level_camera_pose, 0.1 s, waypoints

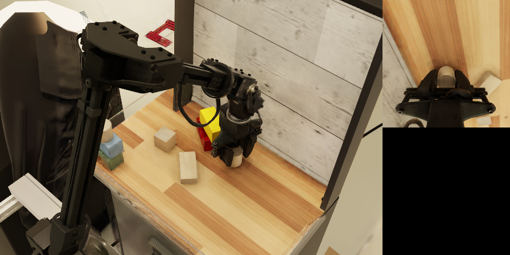R 77 646 526, 2 100 0, -84 1 -55, 28. Camera 677, 0 74 67, 100 0 0
R519662381502600500416501445028

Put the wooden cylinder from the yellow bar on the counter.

R519663381500600500415500447052
